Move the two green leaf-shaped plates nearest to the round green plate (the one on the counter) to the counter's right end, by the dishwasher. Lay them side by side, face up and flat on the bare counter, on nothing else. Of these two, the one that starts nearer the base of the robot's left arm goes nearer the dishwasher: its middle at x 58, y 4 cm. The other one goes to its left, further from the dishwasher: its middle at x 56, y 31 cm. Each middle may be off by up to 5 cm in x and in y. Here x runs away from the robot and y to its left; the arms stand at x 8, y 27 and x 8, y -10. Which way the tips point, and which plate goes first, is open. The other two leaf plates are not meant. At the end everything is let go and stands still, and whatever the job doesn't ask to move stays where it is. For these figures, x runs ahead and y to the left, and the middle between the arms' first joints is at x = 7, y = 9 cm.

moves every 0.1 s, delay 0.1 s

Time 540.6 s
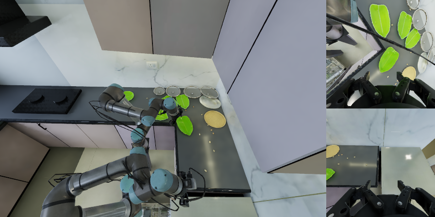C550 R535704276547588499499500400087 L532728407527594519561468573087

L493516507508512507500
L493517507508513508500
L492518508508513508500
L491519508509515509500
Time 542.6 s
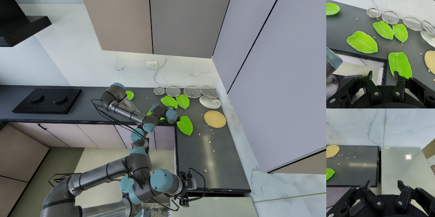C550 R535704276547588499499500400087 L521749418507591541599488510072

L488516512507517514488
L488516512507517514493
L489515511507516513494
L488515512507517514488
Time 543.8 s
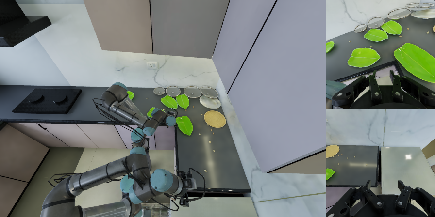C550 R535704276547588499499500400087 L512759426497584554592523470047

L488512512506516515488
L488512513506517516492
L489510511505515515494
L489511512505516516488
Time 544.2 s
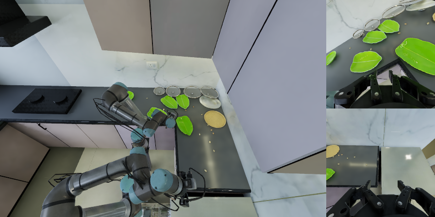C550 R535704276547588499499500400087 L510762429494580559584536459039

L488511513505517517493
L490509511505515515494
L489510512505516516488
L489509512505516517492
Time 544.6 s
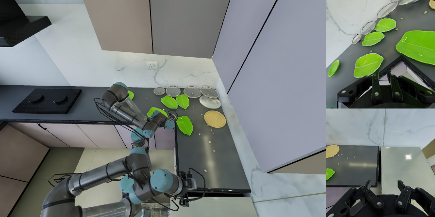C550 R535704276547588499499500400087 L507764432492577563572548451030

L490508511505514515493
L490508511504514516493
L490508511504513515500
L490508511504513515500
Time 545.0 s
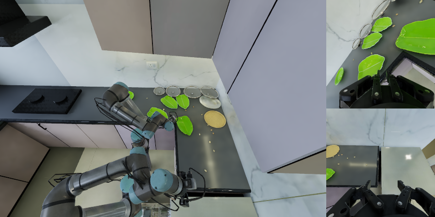C550 R535704276547588499499500400087 L504767434490573567559559445023

L492506509503511512500
L492505508503510512500
L493505508503510511500
L493505508503509511500
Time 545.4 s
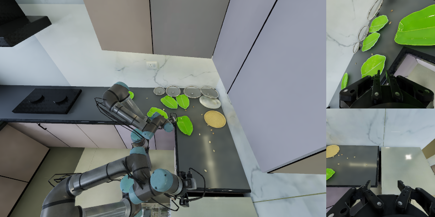C550 R535704276547588499499500400087 L502768437489570570547566441023

L494505508503509511500
L494504507503508510500
L495503506502508509500
L495503506502507509500
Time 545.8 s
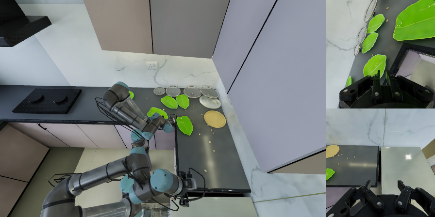C550 R535704276547588499499500400087 L501769438488568573536571440023

L496503505502506508500
L496503505502506507500
L496503505502505507500
L497502504501505506500
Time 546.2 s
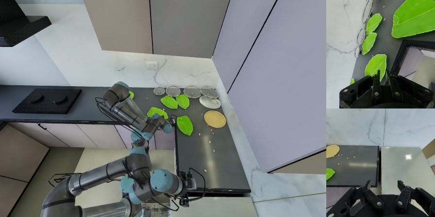C550 R535704276547588499499500400087 L500770440487566574528574439023

L497502504501505506500
L497502503501504505500
L497502503501504505500
L498501503501503504500
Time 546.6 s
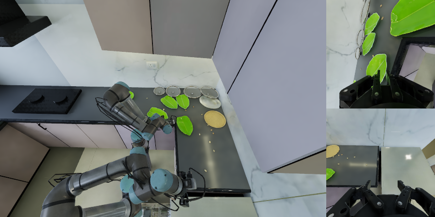C550 R535704276547588499499500400087 L499770441487564575522576439023

L498501503501503504500
L498501503501503504500
L498501503501503504500
L498501503501503504500
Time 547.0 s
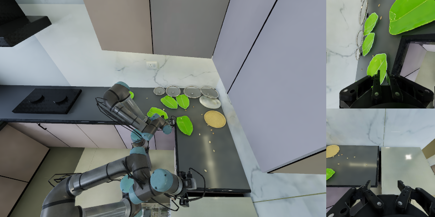C550 R535704276547588499499500400087 L498771441487563576518577439023

L498501503501504504500
L498502503501504505500
L497502503501504505500
L498501502501503504500
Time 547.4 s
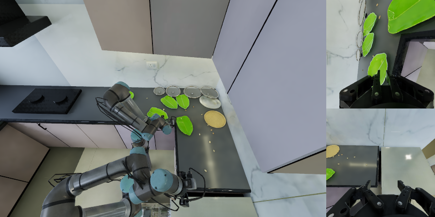C550 R535704276547588499499500400087 L498771442487562577514578439023

L499501502501502502500
hold
hold
hold
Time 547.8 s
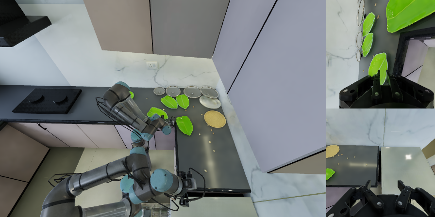C550 R535704276547588499499500400087 L497771443487562578511579439023

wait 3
L500504500
L501508499
L501512500
L502515500
L502517502
L501517503
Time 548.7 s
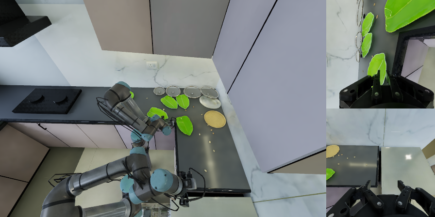C550 R535704276547588499499500400087 L498774443487561578511579440023

L501517505
L500517506
L500516509
L499515511
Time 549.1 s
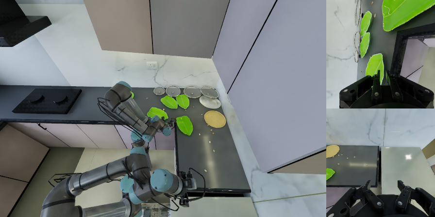C550 R535704276547588499499500400087 L498778443487561578511579440023

L498513512
L498511513
L498508513
L498507513
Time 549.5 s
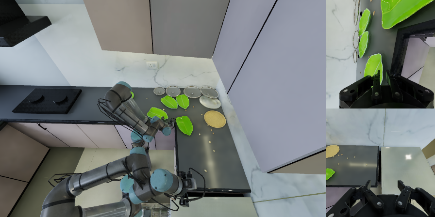C550 R535704276547588499499500400087 L498781446487561578511579440023

L498505512500500500495
L498504511500500500494
L498503509500500500494
L498502507
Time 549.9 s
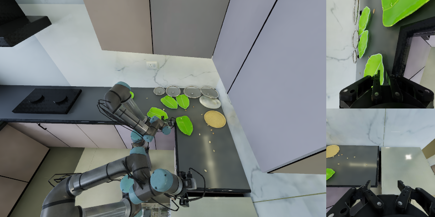C550 R535704276547588499499500400087 L498782449487561578511579440020

L499501505500499500481
L499501503500499500483
L499500502500499500483
L500500501500500500483
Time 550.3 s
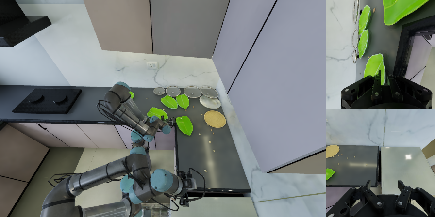C550 R535704276547588499499500400087 L497783450487561578511579440012

L500500501500500500494
L500500500500500500494
L500498500500500500494
L500496500
L500493500
L500489500
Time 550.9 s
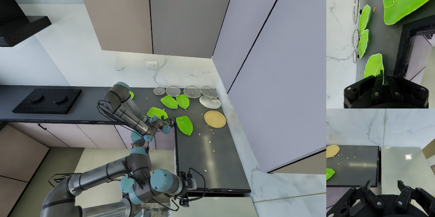C550 R535704276547588499499500400087 L497782451487561578511579440006

L500485500
L500482500
L500480500502500501495
L500479500504500501495
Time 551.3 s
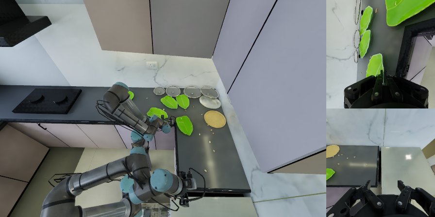C550 R535704276547588499499500400087 L497779451487561578511579440005

L500479500505500501495
L501478500507500501495
L501478500507500501495
L501478500508500501495
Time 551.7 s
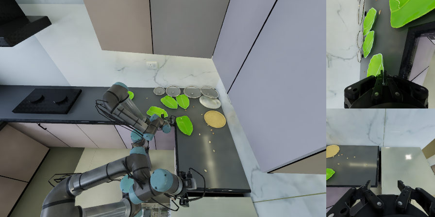C550 R535704276547588499499500400087 L497774451486558580510581443005

L501483500506500501495
L501488500504500501496
L501493499
L500496499
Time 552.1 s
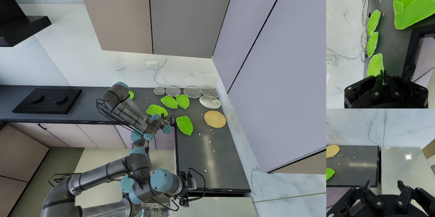C550 R535704276547588499499500400087 L497770451485554583509584447004

L500498499
hold
hold
hold
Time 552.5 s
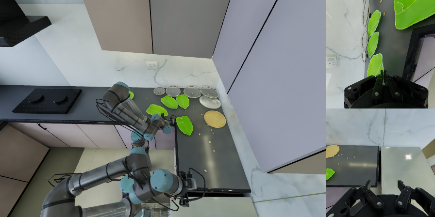C550 R535704276547588499499500400087 L497770451485553584509585448004

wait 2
L509500495500503500496
L532497479499509500496
L566493453497519500496
L602489416495531501496
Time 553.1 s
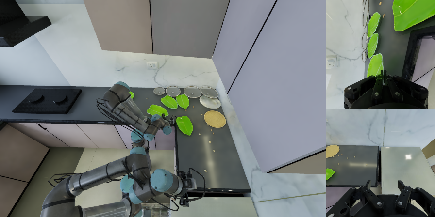C550 R535704276547588499499500400087 L500769449487553584508585447004

L590490424495527501496
L608489388494536501496
L580492411496528501496
L594491370495537501496
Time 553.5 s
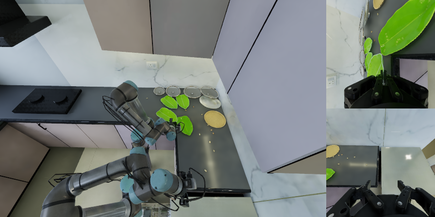C550 R535704276547588499499500400087 L522767430507557582494582443004

L570493396497528501496
L578492350496538502496
L557495380497529501496
L557495336497538502496
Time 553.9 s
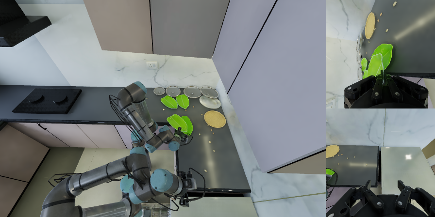C550 R535704276547588499499500400087 L542765402528560575478580444004

L540497371498529501496
L527498402498522501496
L521499370498528501496
L513499399498522501496
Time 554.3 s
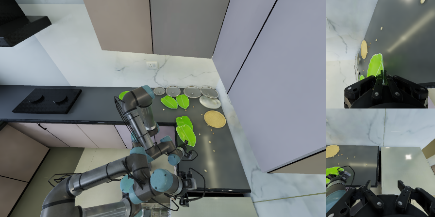C550 R535704276547588499499500400087 L553764370545562564463578450004

L507500357498531501496
L503500388499524501496
L494501366499528501496
L486502367499528500496
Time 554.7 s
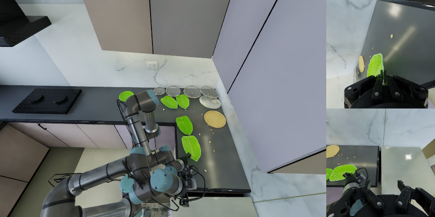C550 R535704276547588499499500400087 L555764341557563552452577458004

L486502395499522500496
L486502415499518500496
L490502447499511500496
L494501469500507500496
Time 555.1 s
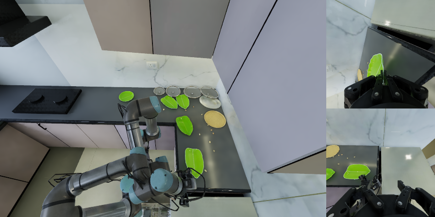C550 R535704276547588499499500400087 L552764314566564540445577467004

L497501484500503500496
L499501492
L500501496
hold
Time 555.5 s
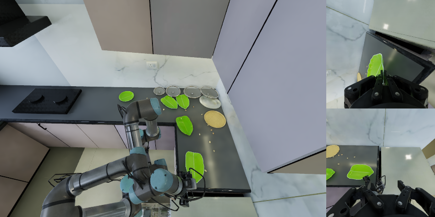C550 R535704276547588499499500400087 L551764308567564537444577469004

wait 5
L500503501
L500507501
L500513501
L500517501
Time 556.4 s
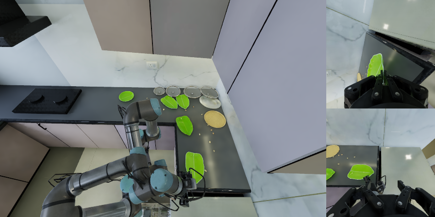C550 R535704276547588499499500400087 L551765308567564537444577469004

L500520501
L500521501
L500522501
L500522501
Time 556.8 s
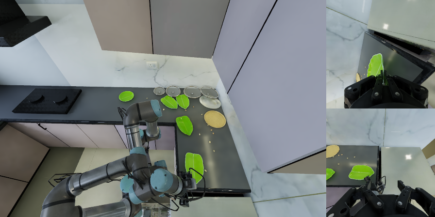C550 R535704276547588499499500400087 L551769308567564537444577469004

L500522501
L500522501
L500521501
L500520501
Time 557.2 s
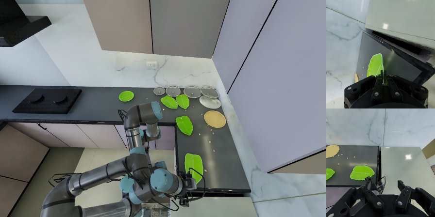C550 R535704276547588499499500400087 L551775308567564537444577469004

L500518501
L500516501
L500513501
L499512501
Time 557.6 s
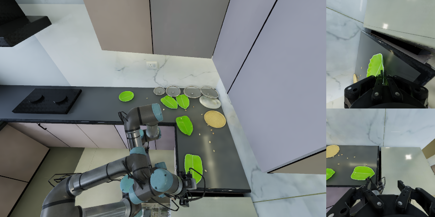C550 R535704276547588499499500400087 L551779308568564537444577469005

L499510501
L499508501
L499506501
L499505501
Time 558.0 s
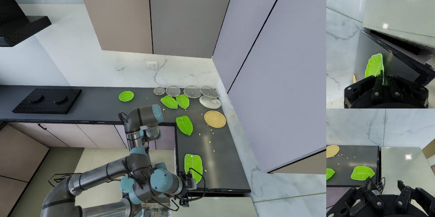C550 R535704276547588499499500400087 L551781308568564537444577469005

L499504501500500500521
L499503501500500500521
L499502501500500500521
L499501500500500500521
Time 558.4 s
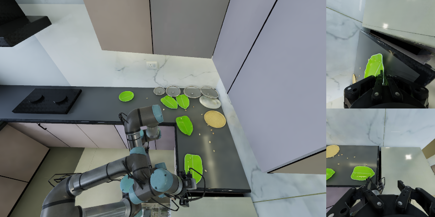C550 R535704276547588499499500400087 L551782308568564537444577469010

L497500499500500500511
L495500498
L492499496
L489497494
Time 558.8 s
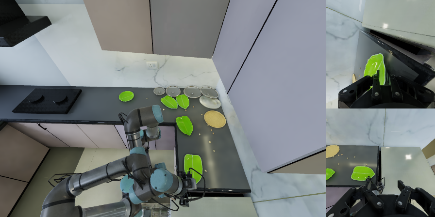C550 R535704276547588499499500400087 L551782308568564537444577469026

L487494493
L486492491
L486488492
L487486492
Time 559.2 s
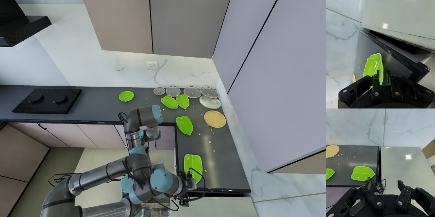C550 R535704276547588499499500400087 L548781307568564537444577470026

L489483494
L491481495
L494480496
L495479497
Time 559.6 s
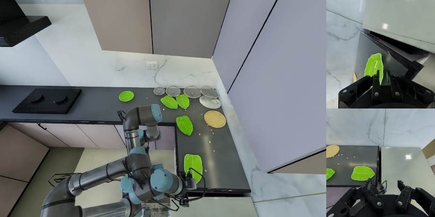C550 R535704276547588499499500400087 L545778305568564537444577470026

L497478497
L498478498
L499482498
L500487499
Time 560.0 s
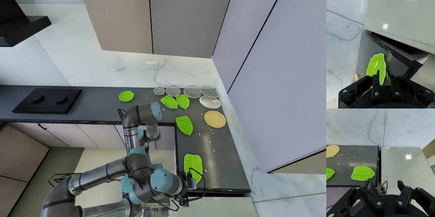C550 R535704276547588499499500400087 L544773305568564537444577470026

L500492499
L500495499
L500497499
L500498499
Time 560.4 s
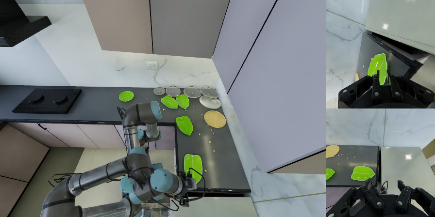C550 R535704276547588499499500400087 L544771304568564537444577470026

hold
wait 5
L503500504
L510501512500498501500
L521502527500496501500
